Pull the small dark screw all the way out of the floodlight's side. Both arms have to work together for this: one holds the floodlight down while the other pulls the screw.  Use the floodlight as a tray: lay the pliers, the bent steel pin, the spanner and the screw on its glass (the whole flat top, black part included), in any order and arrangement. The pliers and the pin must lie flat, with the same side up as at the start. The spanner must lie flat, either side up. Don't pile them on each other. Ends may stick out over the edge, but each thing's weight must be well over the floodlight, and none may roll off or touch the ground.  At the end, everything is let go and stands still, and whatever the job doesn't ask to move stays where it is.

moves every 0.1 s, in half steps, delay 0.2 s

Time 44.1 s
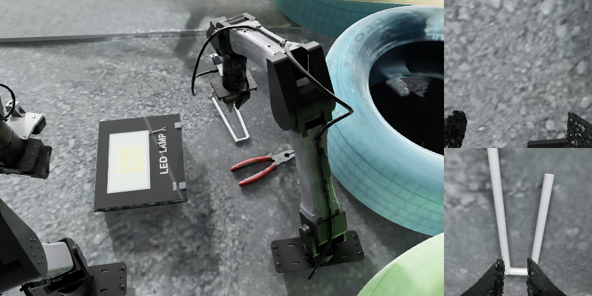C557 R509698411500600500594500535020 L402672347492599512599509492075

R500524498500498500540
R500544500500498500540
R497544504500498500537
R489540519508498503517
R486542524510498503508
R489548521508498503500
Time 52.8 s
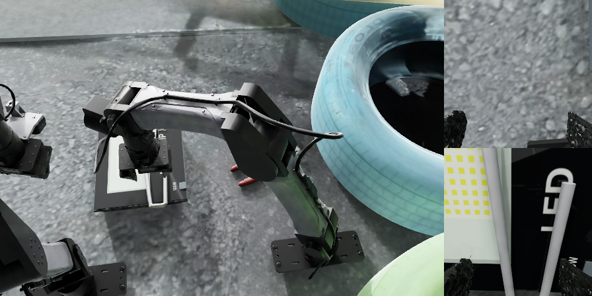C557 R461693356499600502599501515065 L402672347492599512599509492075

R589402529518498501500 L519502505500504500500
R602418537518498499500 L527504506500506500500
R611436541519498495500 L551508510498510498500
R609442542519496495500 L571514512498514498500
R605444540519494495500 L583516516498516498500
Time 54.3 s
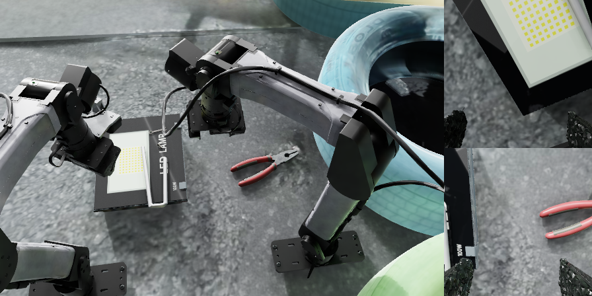C557 R499667369494597522599503513065 L436677354499599511592505462075

R599458527517494492500 L584514531502514498500
R582460520515494494500 L564508530502510498500
R579460516515492494500 L564504534507508497500
R583462516515492492500 L572502535507510495500
R596458520515494492500 L590506535505516495500
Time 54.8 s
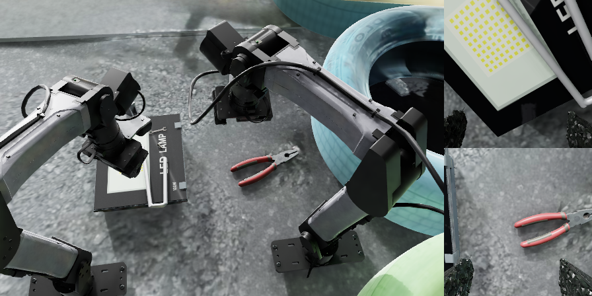C557 R511661374493595529599503513065 L448681356500600509588504453075

R575464511513492494500 L570506531505512497500
R573462511513490496500 L570506531505510495500
R573462511515490496500 L576506531505512495500
R586456517514492498500 L594508532503516494500
R564462505512490498500 L575508529503512494500
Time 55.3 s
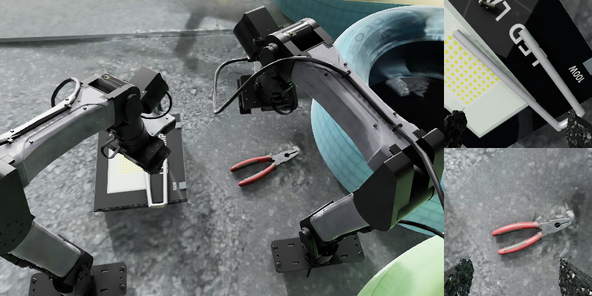C557 R524656379494594535599501513065 L460682360503599510583504444075

R560460507514488498500 L573508527505512495500
R561456509514486500500 L577508527505514495500
R577446515518490501500 L595510528503518494500
R557448510518490501500 L577510525503514496500
R549440511522486501500 L575512523503514496500
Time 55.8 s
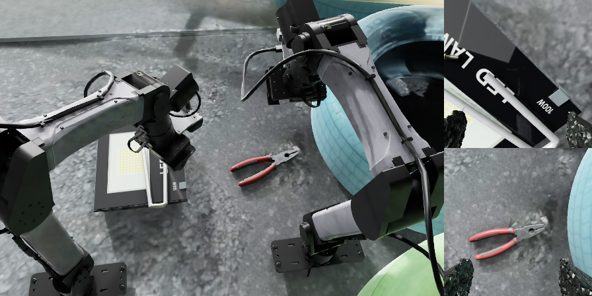C557 R538653383496592538599500511065 L474684364505599511576504435075

R553436514522486501500 L579512524503516494500
R568430520524488502500 L597514526503520494500
R551438514522488499500 L576514519501516496500
R525438506518486499500 L576514519501518496500
R512434502514486500500 L580514520501520496500
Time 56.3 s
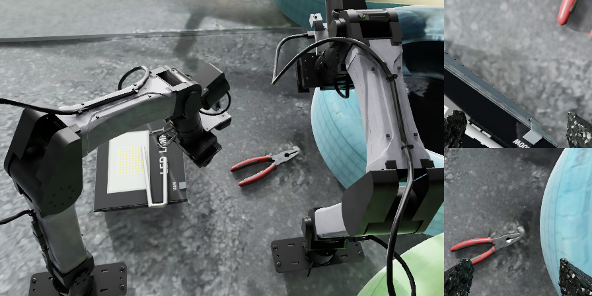C557 R551647387495589545599501510065 L488686368507599512570504429075

R514422502514488500500 L598516522501524494500
R514438500512492500500 L575518511498522498500
R507456493508492499500 L574520507498522498500
R502466488504492499500 L577520509498522498500
R503464490506494499500 L595520516501526496500
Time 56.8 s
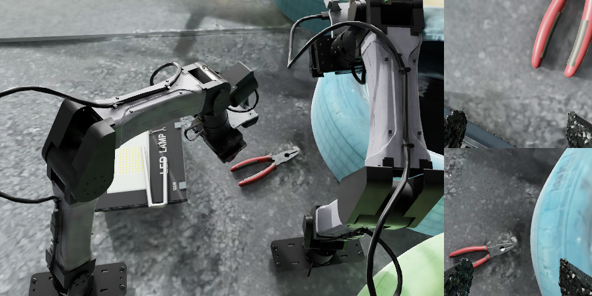C557 R554638390493586550599500514065 L501688373510598514563504423075

R505464493507496497500 L572522505498522500500
R505472491507496497500 L563524499496522501500
R505476493506496499500 L555524498493520503500
R505478493507498497500 L557522500494520501500
R505476495508498497500 L550526493493518503500
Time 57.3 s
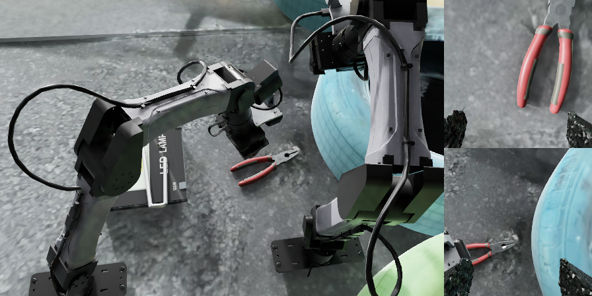C557 R554636389492587549599501515065 L516689377515597516554505416075

R507476495508498497500 L538528487493516505500
R505478495508498497500 L524524485491514505500
R505484495506498499500 L520524485491512505500
R501488494 L518524487491512505500
R501490496 L522524487493512505500
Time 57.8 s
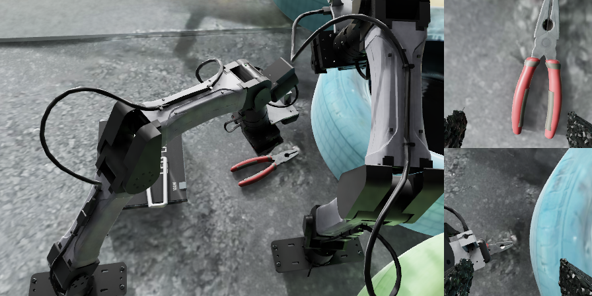C557 R555635389492586550599500516065 L524690380518597517549506413075

R499492496 L524526487493512505500
R498496498 L524528485493512505500
L524528485493512505500
L516526484491510505500
L511526483491508505500
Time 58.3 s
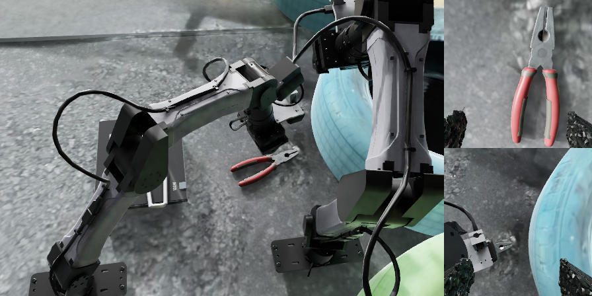C557 R555633388492585552599499517065 L528690381519597517546506411075

L507524483491508505500
L507524483491508505500
L507524483493508505500
L507524483493506505500
L504522484493506505500
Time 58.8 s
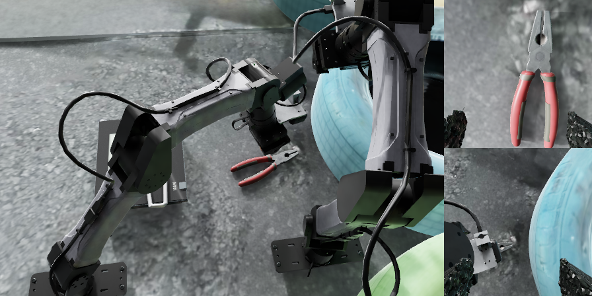C557 R555633388492585552599499517065 L529690381518597516545506411075

L504514488495504503500
L501504496
hold
L500496502
L500496502
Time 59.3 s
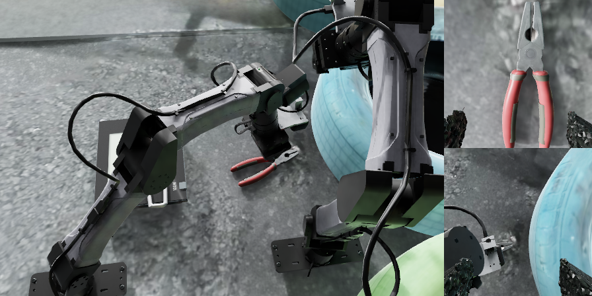C557 R555633388492585552599499517065 L530694379516598512542504409075

L500496502
L500496502
L500496502
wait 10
L505526495496498499500
L507548491494498499500
L508552489494498501500
L510566489492498501500
L515566494494498499500
L515574494494498499500
L513578492492498501500
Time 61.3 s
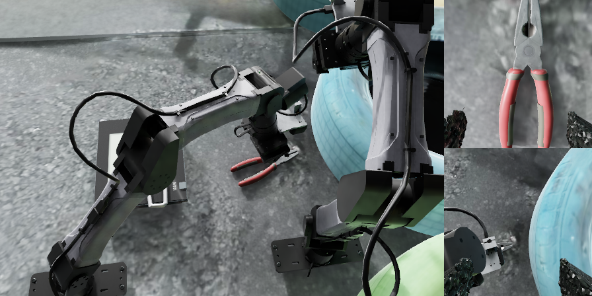C557 R555633388492585552599499517065 L529697378516598511542503409075

L513570492492498501500
L513560494494498499500
L511554494
L511552494
L509554493
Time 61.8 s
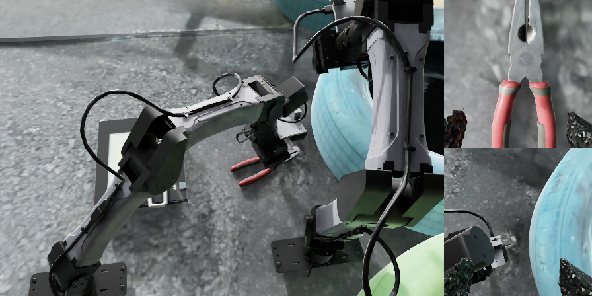C557 R555633388492585552599500517065 L531704378516598509541501409075

L509556493
L505552491
L505546491
L503542490
L505540491
